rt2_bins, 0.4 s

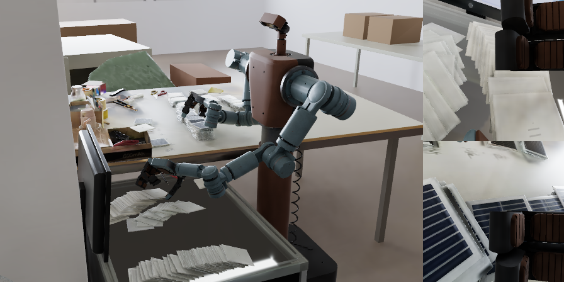R 280 -425 156, 56 -2 -83, 47 83 29, 145, tips -79 -43 124, -125 -204 91, -100 -217 86, -14 -81 62, 5 -92 53. L 588 133 31, 43 35 -83, 73 -67 10, 114, tips -78 58 117, -104 185 106, -79 196 104, -12 83 61, 8 92 53. Camera 942 1738 838, -32 -88 -34, -94 34 0

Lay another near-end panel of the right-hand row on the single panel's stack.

0 128 128 128 128 128 128 2 128 128 128 128 128 128 128 128 128 128 128 128 128 128 128 128 128 125 128 128 128 53 128 128 128 128 128 128 128 128 128 128 128 128 128 128 128
